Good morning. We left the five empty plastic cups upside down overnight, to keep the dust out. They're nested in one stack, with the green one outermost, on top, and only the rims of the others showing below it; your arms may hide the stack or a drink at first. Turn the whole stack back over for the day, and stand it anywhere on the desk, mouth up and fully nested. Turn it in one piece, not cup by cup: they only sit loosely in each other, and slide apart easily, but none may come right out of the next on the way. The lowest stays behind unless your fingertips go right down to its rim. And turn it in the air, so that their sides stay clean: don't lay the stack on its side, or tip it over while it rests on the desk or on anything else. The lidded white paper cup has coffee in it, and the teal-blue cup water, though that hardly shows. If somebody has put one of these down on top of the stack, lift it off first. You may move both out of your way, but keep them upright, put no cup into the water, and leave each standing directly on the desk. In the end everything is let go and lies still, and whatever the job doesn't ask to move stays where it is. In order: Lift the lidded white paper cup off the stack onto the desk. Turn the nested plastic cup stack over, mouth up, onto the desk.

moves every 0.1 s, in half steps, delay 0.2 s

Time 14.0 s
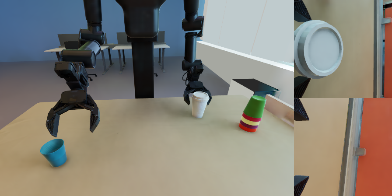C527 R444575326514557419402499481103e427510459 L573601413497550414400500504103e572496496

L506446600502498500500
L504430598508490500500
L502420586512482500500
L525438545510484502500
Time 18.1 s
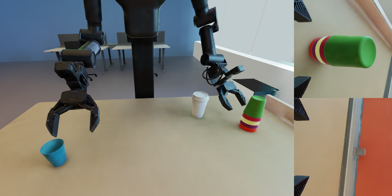C527 R444575326514557419402499481103e427510459 L622602402531567433410500457103e589489493

L517526456
L515524464
L513522466
L509516470
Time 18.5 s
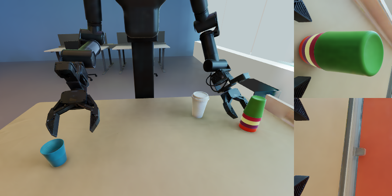C527 R444575326514557419402499481103e427510459 L626610393531567433410500457103e587497482

L508512478
L506510482
L506508486500498498477
L504508486500498498477
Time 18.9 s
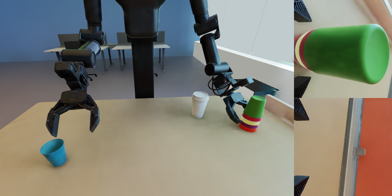C527 R444575326514557419402499481103e427510459 L628613389531567433410500457103e586500476

L504508486500500500481
L504508488500500500492
L504506488
L500502492
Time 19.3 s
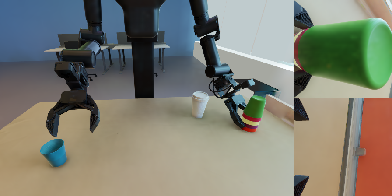C527 R444575326514557419402499481103e427510459 L629615387532567433410500457081e585502472

L500500496
hold
hold
hold
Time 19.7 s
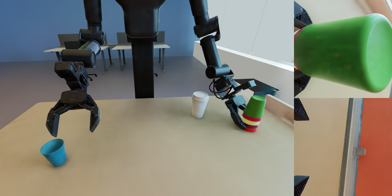C527 R444575326514557419402499481103e427510459 L629616385532567433410500456080e584503471

L500500500
L498502500
L498506500
L498506500
L500506500
L500500500
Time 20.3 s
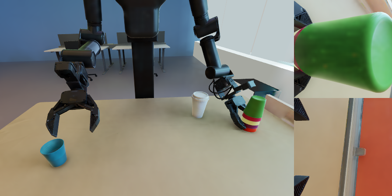C527 R444575326514557419402499481103e427510459 L629616385533567433410500457081e584503470

L500500500
hold
L504500504
L504500504
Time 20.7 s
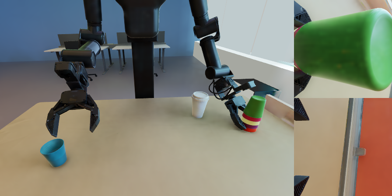C527 R444575326514557419402499481103e427510459 L629616385532567433410500457081e584503470

L502500504
L500500504
hold
hold
L500500502500500500483
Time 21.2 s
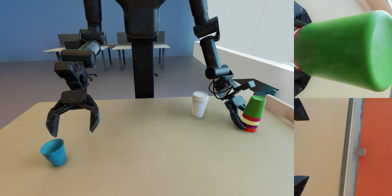C527 R444575326514557419402499481103e427510459 L629616385532567433410500457081e584503470

L500500502500500500483
L500502502500500500486
L498502502500500500489
L498502502500500500489
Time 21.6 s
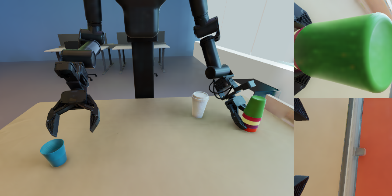C527 R444575326514557419402499481103e427510459 L629616385533567433410500457076e584503470

L498502502500500500489
L498496502
L498490500
L500476500
L504464498
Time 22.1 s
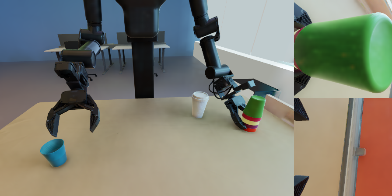C527 R444575326514557419402499481103e427510459 L629616386533567433410500456076e584503471

L506460496
L506462498
L506474498
L504486496
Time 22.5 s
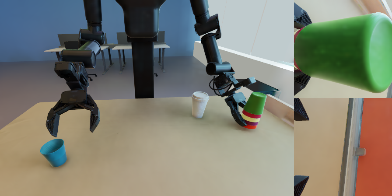C527 R444575326514557419402499481103e427510459 L628611386532567434410500456076e587500476

L504494496
L504494494
L504494494
L504492492
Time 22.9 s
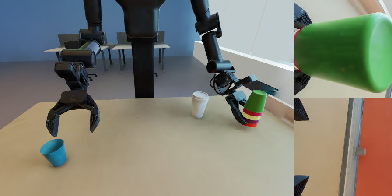C527 R444575326514557419402499481103e427510459 L628609387532567434410500457076e588498478

L502494494
L502496494
hold
hold
hold
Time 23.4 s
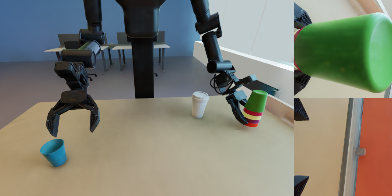C527 R444575326514557419402499481103e427510459 L629609386532567433410500457076e588498478

hold
L500476500
L500452500
Re470494495 L500434504
Re460494493 L500430508
L498442508
L496440508498508496490
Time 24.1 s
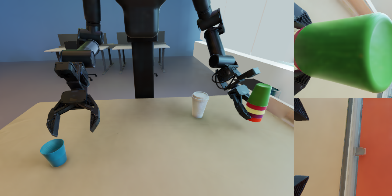C527 R443575326514557419402499482103e425510459 L629598385533566433410500456076e593493483

Re468494493 L492436508494514492490
Re460492491 L494440508494514492490
L482446506492520490490
L468440499488528484490
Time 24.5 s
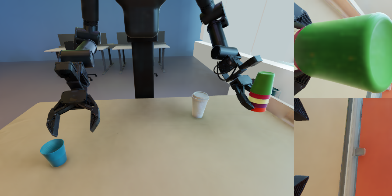C527 R444575326514557419402499482103e422509458 L628585384531563429408502461076e598484490

L476464505492520490490
Re470492491 L466474503492520490490
Re468492491 L452466495488526486490
L462478499492518490490
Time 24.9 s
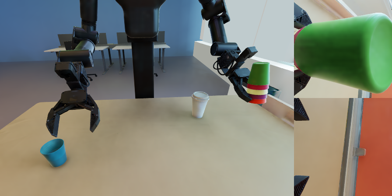C527 R444575326515557419402499482103e419508458 L623575383524554420403508476076e600479494

R510494508502496492500 L458484499492518490490e488502510
R518486514506494486500 L442478491488526486490e486508508
R508488512504496490500 L460488497492516492490
R520478518506492484500 L460486495492516492490
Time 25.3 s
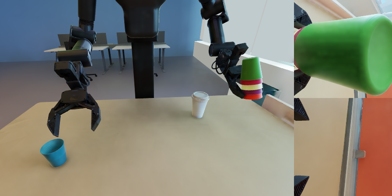C527 R445574327518557420402502479103e416507457 L614569381515546412402516492076e599478495

R535472533511488472500e462484509 L442478489486524486490
R522474520506492480500e466486505 L456486491490518490490
R519478524508490482500 L458488493492518492490
R537470533513486472500 L442478489488526486490
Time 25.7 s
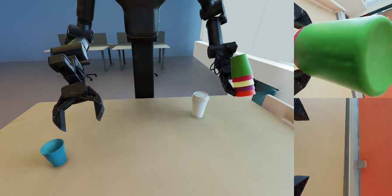C527 R451570330531557424405517474103e412506459 L604565380505538408403524504076e598479495

R522476522506492482500 L456484491490518490490
R522478522506492482500 L460484489490518490490
R537472535513486470500 L444478489486524486490
R522478522508490480500 L458482489490518492490
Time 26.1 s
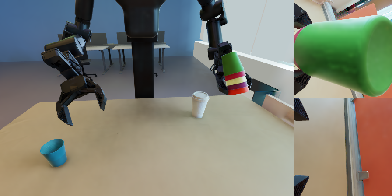C527 R456565335546556431411533468103e409504459 L595561378494532405407532516076e598481493

R520478520508490482500 L460482489490518492490
R537470533513486472500 L444476487486526486490
R524476521508492482500 L458482489490518490490
R524474519506492482500 L462480487490518490490
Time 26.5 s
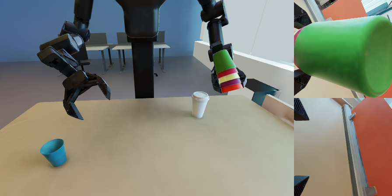C527 R463560341561551439422551464103e407503459 L585557376481525405413542528076e599482491

R537466529511486472500 L444472489486526486490
R524478521508490480500 L460478489490518490490
R522478518508490480500 L460478487490518490490
R535470531513486472500 L444470487486524486490
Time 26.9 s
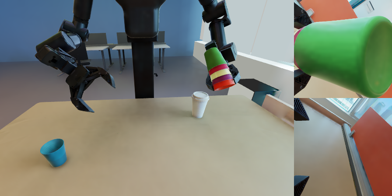C527 R469554346573543447434564461103e405503459 L575553374469519407423551537076e601483488

R522480520508490482500 L458472487488518490490
R524478519508490482500 L458472487488518490490
R535468529513486472500 L446468489486526486490
R526480521510490480500 L460472489488520492490
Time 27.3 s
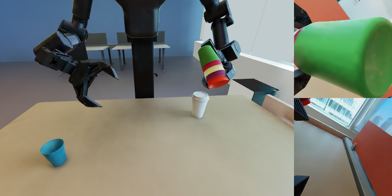C527 R475548350583533455449576460103e405503457 L566548372457516411433561543076e602483485

R526482521510490482500 L460472487488520492490e504504484
R537468531513486472500 L446468489486524486490
R528478523508490480500 L462468487488516490490
R528480523508490480500 L460468487488520490490
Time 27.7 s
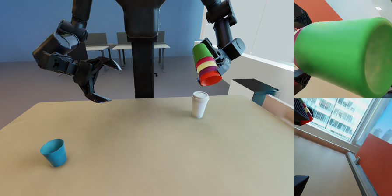C527 R481543355591521465466586462103e405503454 L557543371444513418446569548076e604483482

R537468531513486472500 L444466489486528486490
R545464535515484468500 L434452481482532484490
R543464533515484468500 L436452483482530484490
R528478521510488480500 L460468487488518490490
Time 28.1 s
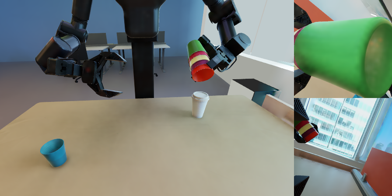C527 R488536361596505474486593466103e406504451 L547537369432512428462578549076e606483477

R528478521508488480500 L458468487488518492490
R535468529511486472500 L446466489486526486490
R528480523510490482500 L460466489488520490490
R528480521510490482500 L460466487486520490490
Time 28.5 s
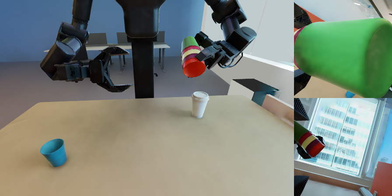C527 R494530366598488483507596472103e409505448 L537531367422514439478585548076e609483471

R533470527513486472500 L444466491486526488490
R528480523510488480500 L458464487488518492490
R528480523510490482500 L460464485486518490490
R529470527511488476500 L450470489486524486490
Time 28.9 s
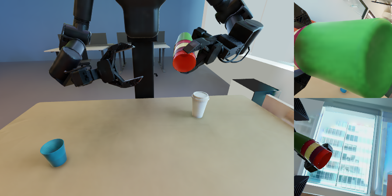C527 R501524371596472490525595480103e413507445 L528525365415516450492590543076e610484463

R530480523508488480500 L458464487488520492490
R530478523510488478500 L456460483486522492490
R537470531513484472500 L442460487484528486490
R531478527510488480500 L454460481486520490490
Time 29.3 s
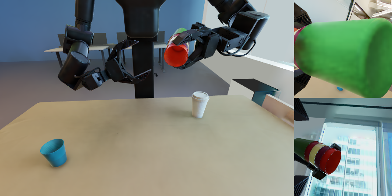C527 R506519376590458495541590487103e418508442 L519520364410520462506593536076e610485455

R518492512506494492500 L474470485490510498490
R506496506504496496500e488496488 L484484494496506498490
R508496506504496494500e488494486 L484490496496506498490
R506500508504496496500 L484486496496506500490
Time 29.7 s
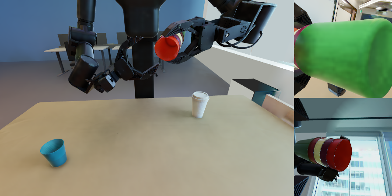C527 R511514380584446498554584495103e422509440 L512515362407524472516595528076e609486446

R504502506 L488492496
L494494496
L496496498
R498504500
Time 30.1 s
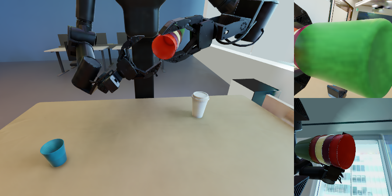C527 R512513381582443499557582497103e422509439 L510514361407525475518595526076e608486444

R498504500
R498504500
hold
hold
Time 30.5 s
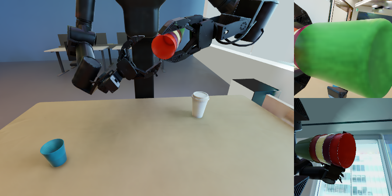C527 R512513381583444499556583498103e421509439 L510514361406525475518595526076e608487444

hold
hold
R512492500
R524484501
R544468503
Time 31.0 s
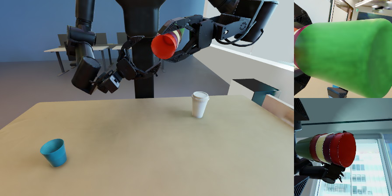C527 R512514381583444498556583498103e422509439 L510513361406524475518595526076e608487444

R556462505
R560456505e520504498
R560456503e516502494
R542474507
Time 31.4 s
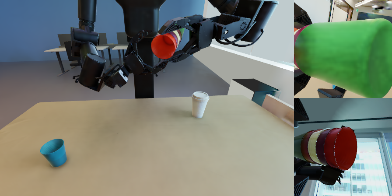C527 R521508381583444498556583498103e425510440 L510513361406524474518595526076e608487444

R522482504
R508492502500500500461
R504494500500500498461e494498494
R500498500500500498465e494498494
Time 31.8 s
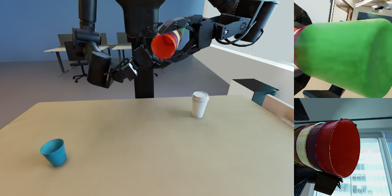C527 R528503381583444498556583498101e427510439 L510513361406524474518595526076e608487444

R500502502500498502481
R500502502500498502489
R500502502500500500489
R500502502500500500489
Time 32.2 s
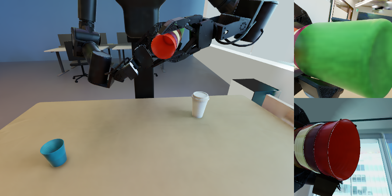C527 R529503381583444498556583498075e426510439 L510513361406524475518595526076e608487444

hold
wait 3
R502504502492500502490 L500498500492502500490
R502506502486500504490 L500494500486502504490
R502510500476502507490 L500486496478502508490
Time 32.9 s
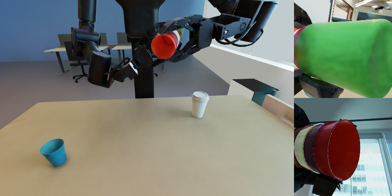C527 R529503382583444499556583498075e426509438 L510514361406524475518595525076e608487444

R502512502470504509490 L498484496472502509490
R502514500468504511490e473490473 L498482496470502511490
R502514500466502511490e473488469 L498482498470502511490
R500516500466500511490 L500482500470502511490
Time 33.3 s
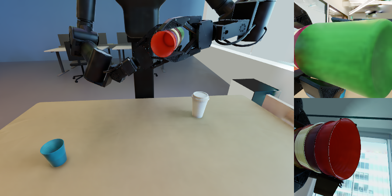C527 R529505382586449506552584483075e425509436 L510511361405515473514599507076e606489444

R500514500466502511490 L500480500470500513490
R500514498466502511490 L500480502470500513490
R500514498468500511490 L500480504470500511490
R498514494468500511490 L500480504468500511490
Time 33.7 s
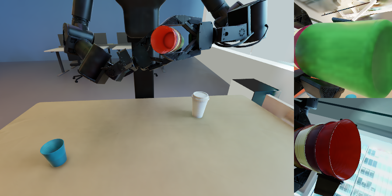C527 R529509383589458516545581462075e421507432 L510508361404502472506598484076e602493446

R498514494466500511490 L500480506468502511490
R498510494472500509490 L500486506476502509528
R498508494478500508490 L500488506482500510528
R498500496488500502490 L512502508492500504523
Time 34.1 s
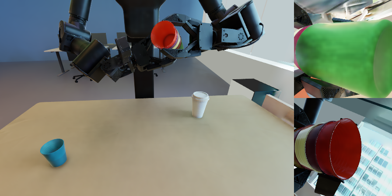C527 R529512382592470524539574445075e418506429 L510504361404488474499592462078e599495449

R500490498 L526512511500500500510
R500492498 L550518513
R500492498 L568522518
R500492498 L568524516
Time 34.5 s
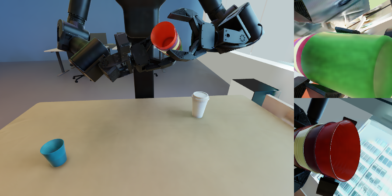C527 R529514382593474526537571440075e417505428 L513502363405482476495590456104e600495450

R500506498494504502490 L568524516
R500522500492506508490e484496506 L572524518
R498548506488510516490e478498518 L562508511510498498500
R498562510484514518490 L548492505516498500500
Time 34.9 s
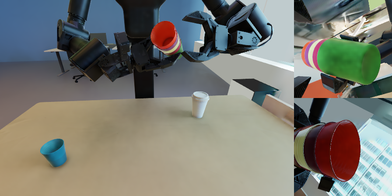C527 R529515381594476525534570437075e417505428 L526504366405482476494589456103e606490453

R498568512482516520490 L532488503514498500500
R498572514482516522490 L522496500510498498500
R498552512486510516490 L514502502506498498500
R498552512486510514490 L510504502
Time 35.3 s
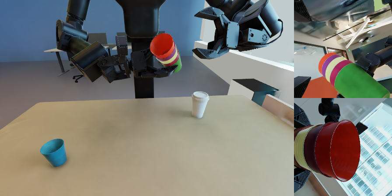C527 R529528382598493517517565426075e413505433 L534502367405483473493593463103e610485455

R498562508482514518490 L508504502504500500500
R498552512488510514490 L506502502e510488498
R500552512488510516490 L506504500e508490498
R500564508482514520490 L504508500
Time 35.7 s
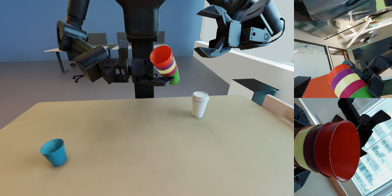C527 R528540383599506508503557418075e411505438 L536501367405483473493593465103e611484455

R498550514486510514490 L502508500
R500552514488512514490 L502506500
R498564508482516520490 L502506500
R500552514488510514490 L500506500
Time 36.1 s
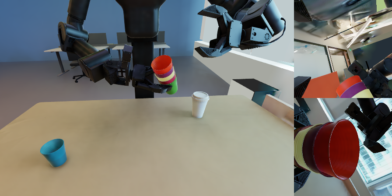C527 R528551384598519498489546412075e410505443 L536501367405483473493593465103e612483455

R500552514488510514490
R500566506482516520490
R502554514488510514490
R502554514490510514490
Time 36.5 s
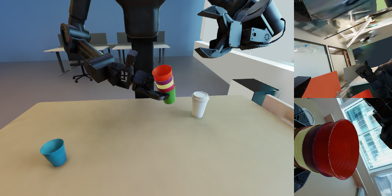C527 R527563384594530485475532409075e411506448 L536502367405483473493594465103e612483455

R500564504484516520490
R504552512488512516490
R504552514488510514490
R500564504482514518490
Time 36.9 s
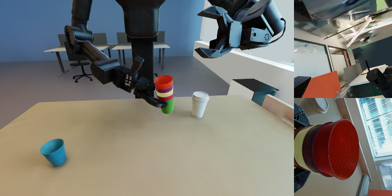C527 R527575385588540473463519409075e414507452 L536502367405483473494594465103e612483455

R502556512488510516490
R506552512494506508490
R502552504494506506490
R500556504496504506490
